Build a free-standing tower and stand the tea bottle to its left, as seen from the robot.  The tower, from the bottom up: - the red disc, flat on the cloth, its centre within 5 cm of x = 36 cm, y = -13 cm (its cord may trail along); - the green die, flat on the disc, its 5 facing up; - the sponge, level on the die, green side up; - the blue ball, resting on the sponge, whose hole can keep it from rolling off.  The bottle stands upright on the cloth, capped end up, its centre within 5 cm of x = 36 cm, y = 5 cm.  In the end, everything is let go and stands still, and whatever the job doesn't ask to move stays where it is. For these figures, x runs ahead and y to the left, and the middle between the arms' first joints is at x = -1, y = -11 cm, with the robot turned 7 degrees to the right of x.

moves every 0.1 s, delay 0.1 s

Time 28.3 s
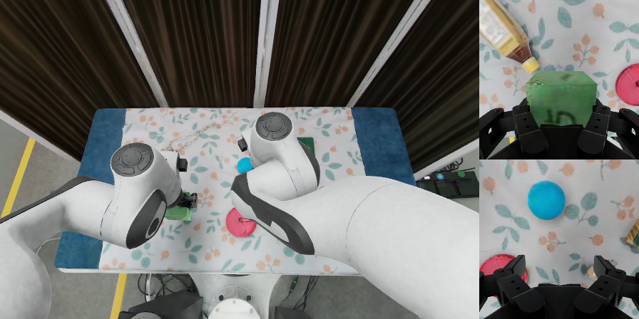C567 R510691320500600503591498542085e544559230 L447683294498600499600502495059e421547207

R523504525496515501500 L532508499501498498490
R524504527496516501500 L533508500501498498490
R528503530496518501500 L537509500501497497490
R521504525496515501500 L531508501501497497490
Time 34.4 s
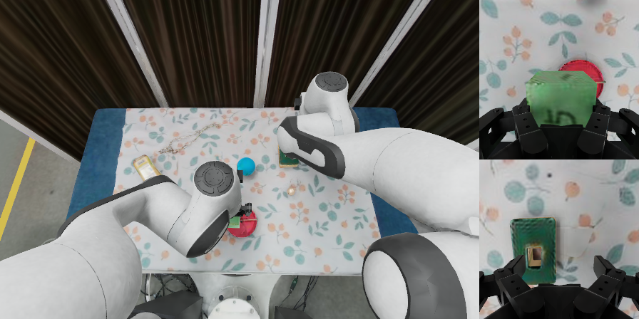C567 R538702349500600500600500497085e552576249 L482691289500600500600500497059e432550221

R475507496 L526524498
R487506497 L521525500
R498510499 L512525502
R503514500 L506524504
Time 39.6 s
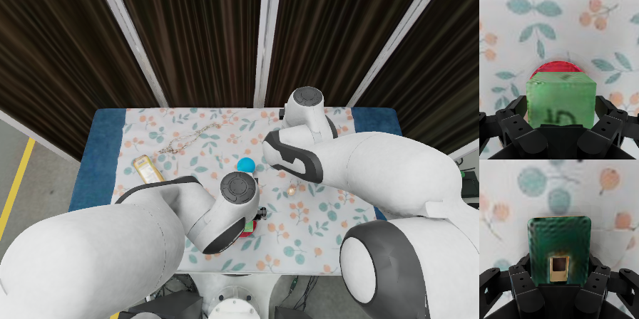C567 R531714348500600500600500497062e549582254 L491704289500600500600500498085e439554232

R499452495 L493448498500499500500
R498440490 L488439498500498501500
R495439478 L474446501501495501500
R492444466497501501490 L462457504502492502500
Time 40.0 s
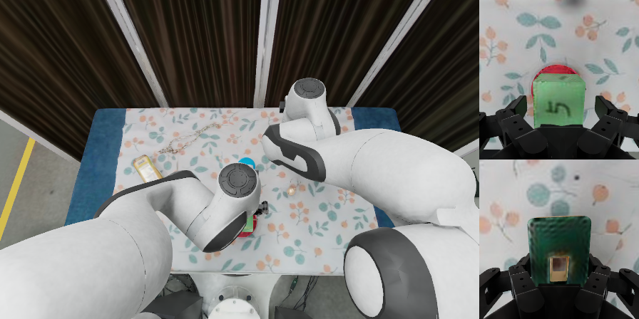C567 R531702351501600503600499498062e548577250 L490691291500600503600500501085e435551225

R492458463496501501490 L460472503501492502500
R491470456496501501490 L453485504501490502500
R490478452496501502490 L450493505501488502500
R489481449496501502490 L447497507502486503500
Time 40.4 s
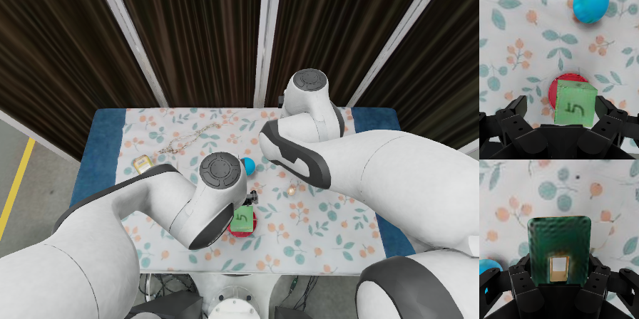C567 R528693344502600503600498498062e547570243 L480685296499600506599500510085e430549218

R491484456496501502490 L456498505503489503500
R491483456 L456497507504489502500
R489483455 L456497508505488502500
R488484451 L451497511506487502500
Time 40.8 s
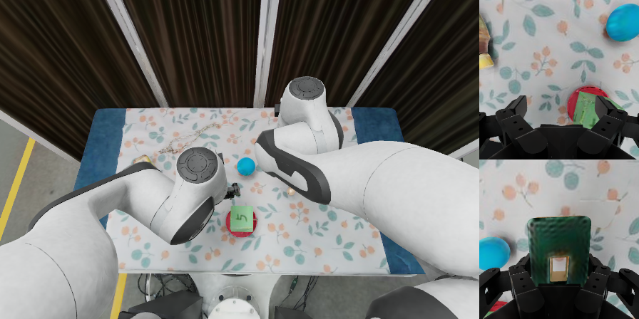C567 R525690335501600500600499498062e546564237 L469685300496600508597502522085e428548217

R490485457 L458497508505489502500
R490485456 L457498509505489502500
R490485455 L456498509505488502500
R488485452 L452498511506487502500
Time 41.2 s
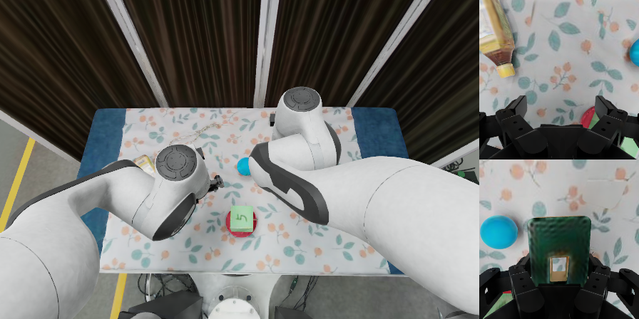C567 R521688326501600500600499498062e544560230 L457685305493599512594503534085e426548217

R491487458 L460498508505489501500
R491486457 L459498508505489501500
R490486456 L457499509505488501500
R489486453 L453499512505486502500
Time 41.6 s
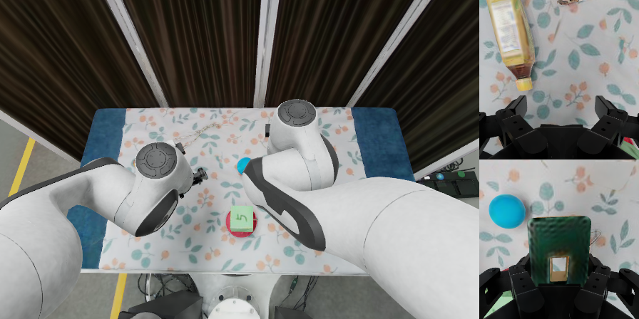C567 R517685316501600499600499498062e543556223 L446685309490598516590502544085e425548217

R491487459 L460500509504489502500
R491487458 L461504510504489501500
R490487456 L461509512503490501500
R489488455 L460512513503490501500
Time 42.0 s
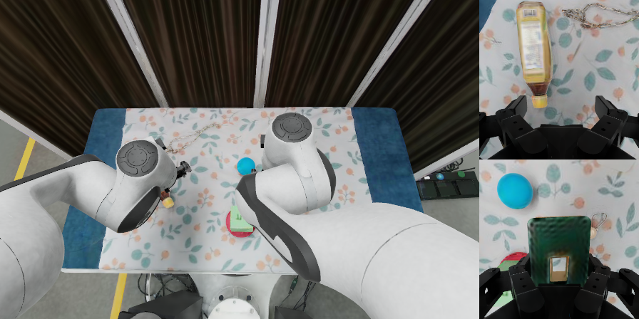C567 R513683306500600499600500498062e540552214 L433686314486597519583501555085e423549220

R492490461 L467512511502492501500
R494490465 L472514512501494500500
R496492470 L478514511501496500500
R496493472 L480514511501497500500
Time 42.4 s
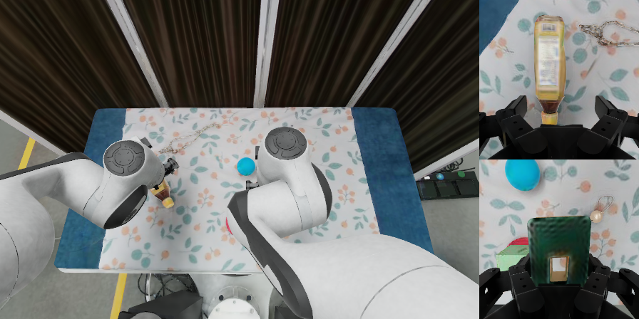C567 R510681299501600499600499498062e538550208 L426689316485597520580501560085e422549224

R496494475 L482513510501497500500
R497495477 L484511509
R498496480 L486509507
R498496482 L488507506
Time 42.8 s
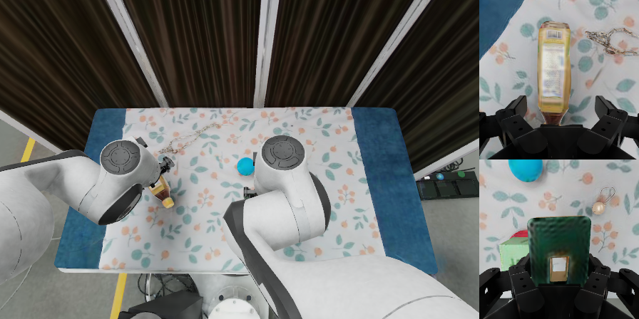C567 R509679295501600500600499498062e537549203 L421692319484597520579500561085e420551229

R498497483 L489507506
R498497483 L489507506
R498497482 L489508505
R498497484 L490506504
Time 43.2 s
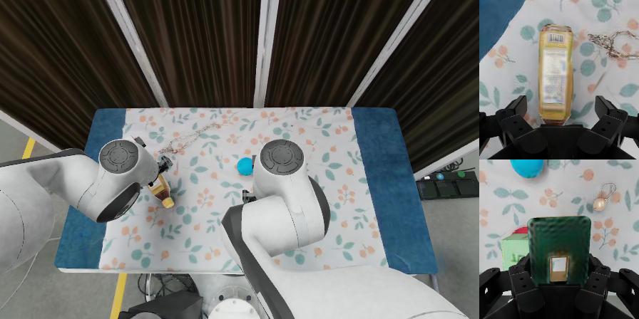C567 R508679293501600500600499498062e537549201 L420694320484597520579500561085e420552232

R499498486 L492504503
R500498487 L494502503
R500499488 L495500502
R500499489 L495500502
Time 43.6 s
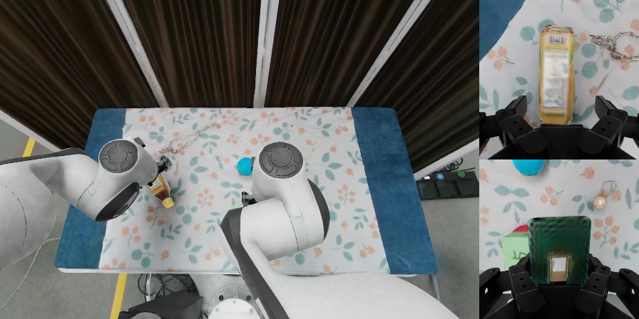C567 R508679293501600500600499498062e537549200 L419695320484597520579500561085e419552233

R500499489 L495499501
R500499489 L495500501
R500499489 L495500501
R500499489 L495500501
R500499489 L495499501
R500498491 L495499501
R500498494 L495499501
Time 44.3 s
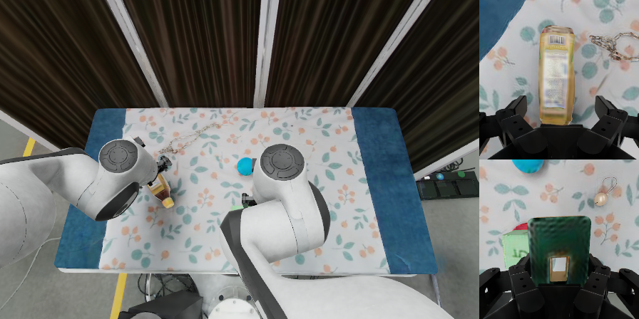C567 R508679291500600500600500496062e537549199 L419695321484597520579500562085e419552233

R501499497 L496500501
R501499498 L497500501
R500500499 L497500501
L497500501
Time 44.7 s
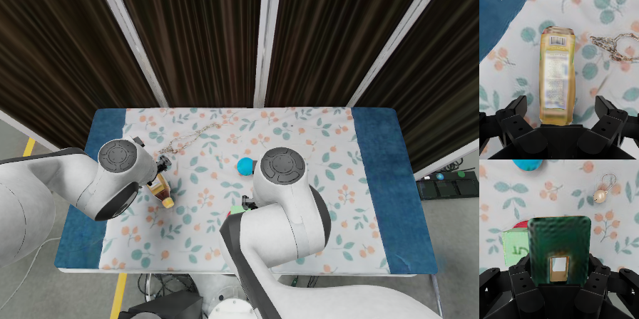C567 R508678290500600500600500496062e536548197 L419695321484597520579500562085e419552233

L497500500
L497500500
hold
hold
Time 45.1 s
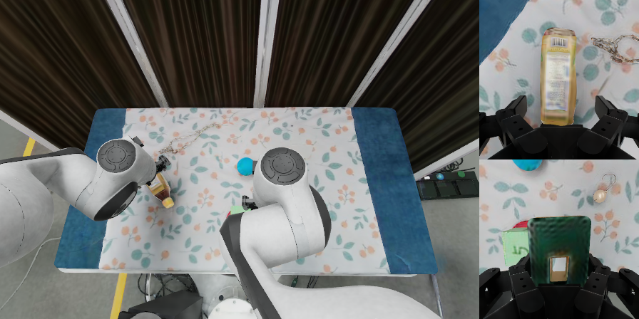C567 R508678290500600500600500496062e536548197 L418695321484597520578500562085e419552234

hold
hold
R493503499 L499503500
R486506499 L498506500
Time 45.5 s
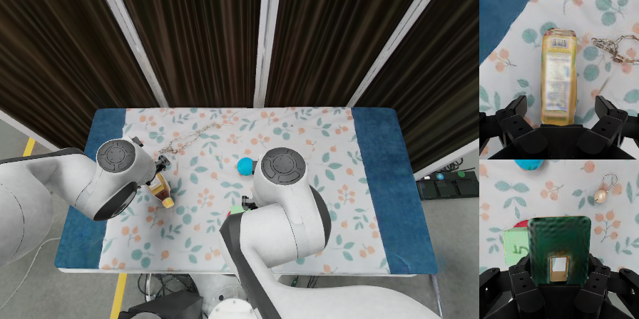C567 R508678290500600500600500497062e536548197 L418695321484597520579500562085e419552234

R472511497 L497512501
R461516497 L496517503
R457518498 L496519504
R461521501 L495521505
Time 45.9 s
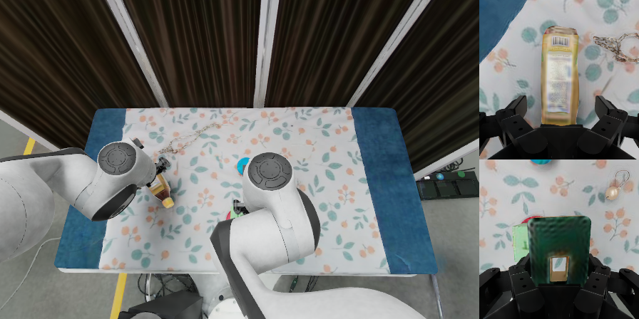C567 R499681287499600500600501499062e535549199 L417699321484597521579500561085e418554237

R468522505 L495521506
R475522508 L496519507
R482518509 L498514506
R488518510 L500513506
